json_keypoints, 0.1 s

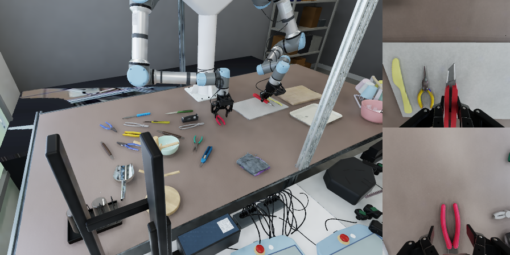R 434 -130 36, 0 0 -100, -30 -95 0, 73. L 395 275 52, -34 0 -94, 1 -100 0, 27. Camera 1445 -870 789, -74 38 -56, 45 89 0
{"right": {"points": [434.3, -130.3, 156.4, 448.4, -85.8, 36.4, 420.0, -174.8, 36.5]}, "left": {"points": [434.9, 274.9, 164.6, 394.8, 251.1, 51.6, 394.3, 298.0, 51.7]}}

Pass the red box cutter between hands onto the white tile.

{"right": {"points": [435.5, -132.5, 154.4, 449.2, -88.2, 34.4, 421.6, -176.9, 34.5]}, "left": {"points": [435.0, 274.9, 164.4, 394.7, 264.5, 51.4, 394.5, 284.9, 51.4]}}
